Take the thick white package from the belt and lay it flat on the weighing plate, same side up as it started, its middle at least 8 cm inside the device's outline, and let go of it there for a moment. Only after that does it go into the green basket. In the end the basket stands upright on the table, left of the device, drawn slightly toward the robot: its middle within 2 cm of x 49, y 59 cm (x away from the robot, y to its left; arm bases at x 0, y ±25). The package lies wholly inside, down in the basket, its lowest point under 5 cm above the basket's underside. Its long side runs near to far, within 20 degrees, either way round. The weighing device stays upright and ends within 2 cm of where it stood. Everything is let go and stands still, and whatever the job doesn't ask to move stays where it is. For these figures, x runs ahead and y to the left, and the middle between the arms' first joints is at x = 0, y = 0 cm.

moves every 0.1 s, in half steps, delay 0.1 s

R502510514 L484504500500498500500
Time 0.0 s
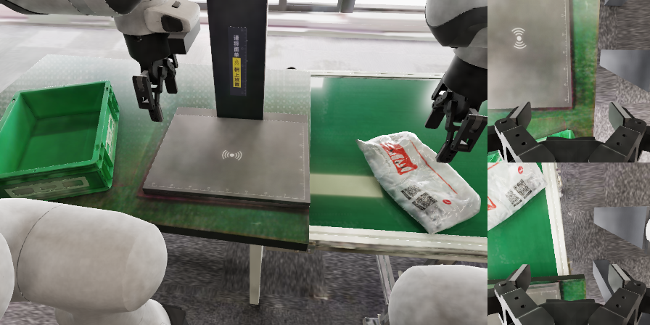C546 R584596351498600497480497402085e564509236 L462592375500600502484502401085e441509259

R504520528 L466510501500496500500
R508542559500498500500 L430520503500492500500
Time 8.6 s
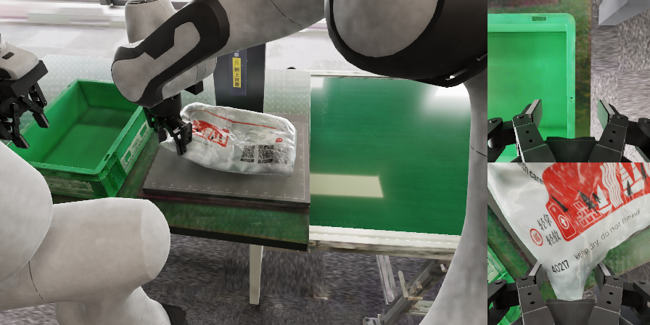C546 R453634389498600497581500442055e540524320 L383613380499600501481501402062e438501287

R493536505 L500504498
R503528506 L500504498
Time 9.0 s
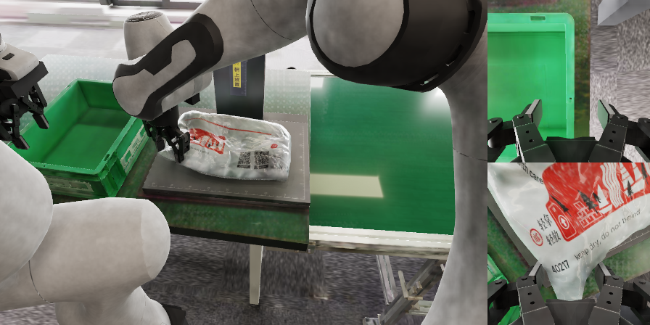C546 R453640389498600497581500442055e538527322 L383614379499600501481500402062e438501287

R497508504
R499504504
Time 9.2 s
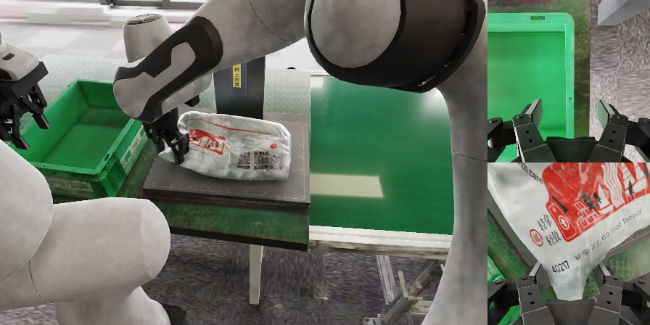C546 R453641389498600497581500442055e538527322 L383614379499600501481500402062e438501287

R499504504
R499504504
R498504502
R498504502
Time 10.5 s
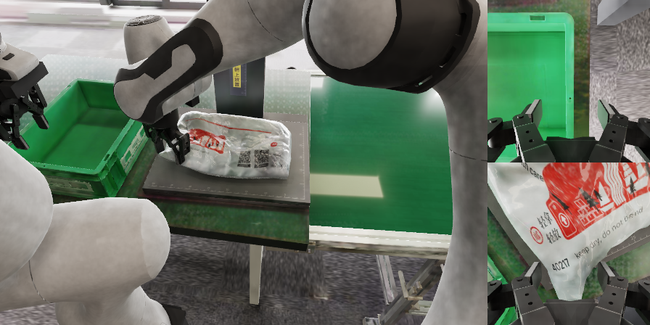C546 R452641390498600497582500442070e538527322 L383614379499600500481500402062e438501287

R502474498500500500515
R502456498500500500506
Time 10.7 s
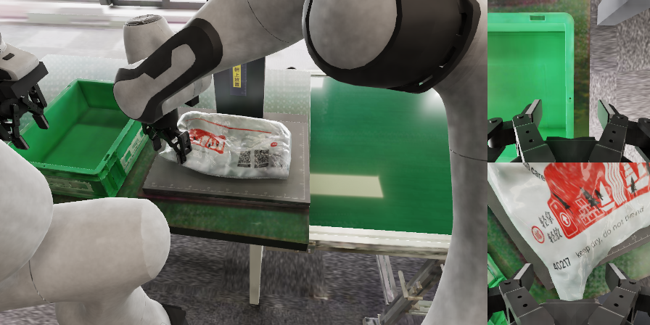C546 R452640390497600498582501442085e538527322 L383614379499600500481500402062e438501287

R505414495
R505390493
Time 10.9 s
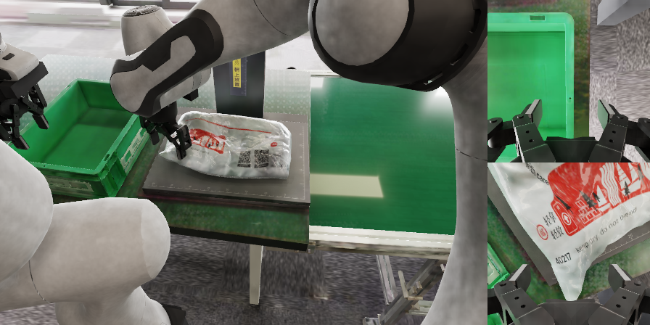C546 R452633390497600498581501442085e540524319 L383614379499600500481500402062e438501287

R532382486498504498500 L514502502500492500500
R558394478498508498500 L529504504500486500500
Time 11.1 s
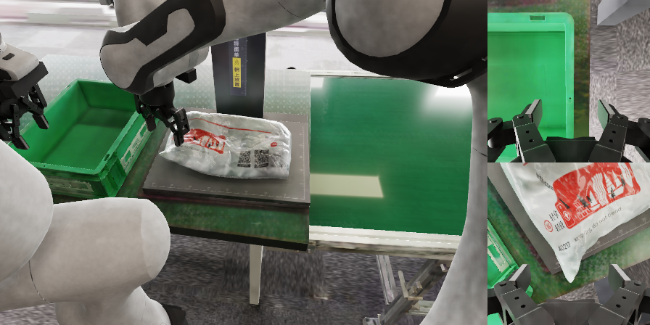C546 R454619389498600498581501441085e543519315 L384614380499600500484500401062e438501287

R598434467498516498500 L560506508502476500500
R619460458498522498500 L578506510502466500500
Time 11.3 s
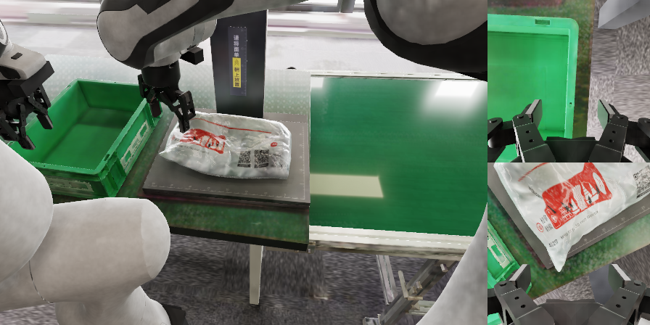C546 R463610387498600498577500437085e548513308 L389615381499600500492500400062e439501286

R631482450500524498500 L598508511502458500508
R625486453502524500500 L605510514502452500508
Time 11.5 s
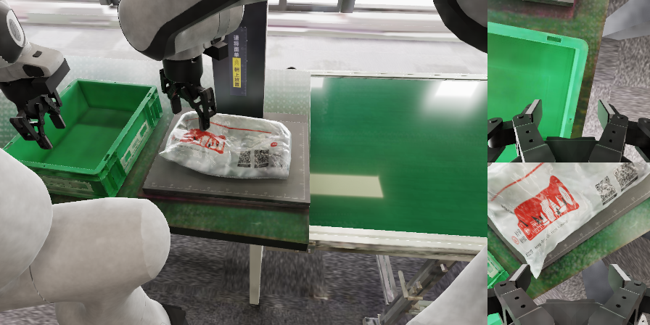C546 R477608383499600497571499430085e553507298 L399616382499600500508500400064e441501284

R625486453502524500500 L609510516502452500509
R625488455500524500500 L609510514502452500500
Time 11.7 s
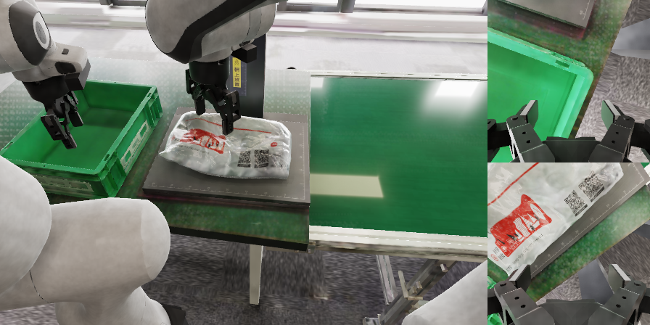C546 R487607379499600498566499425085e557504290 L408616383499600500522500402070e443501283

R625486457500522500500 L607510514500450502506
R625486455500522500500 L607510514500450502500
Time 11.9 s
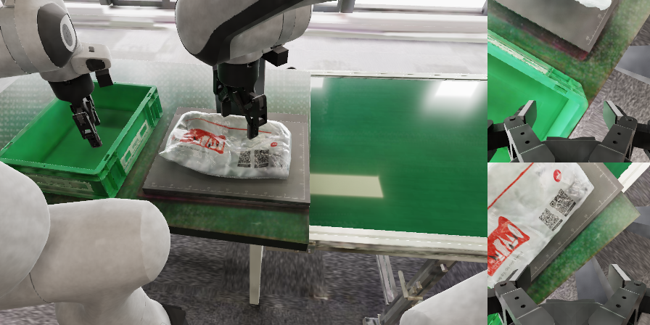C546 R504606375500600498557499418085e561501278 L422618385499600499544500410073e445501283

R625486453500522500500 L607510514502452500508
R625486453500522500500 L607510514502452500500
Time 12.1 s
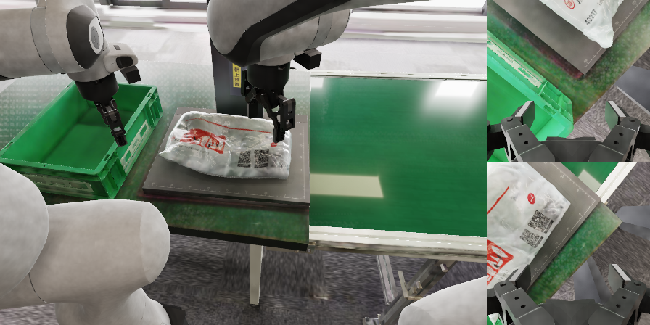C546 R517604370500600499550499413085e564501268 L433619387499600499560500420078e447501283

R625486455500522500500 L594510512502456500505
R625486455500522500500 L586510513500462500500
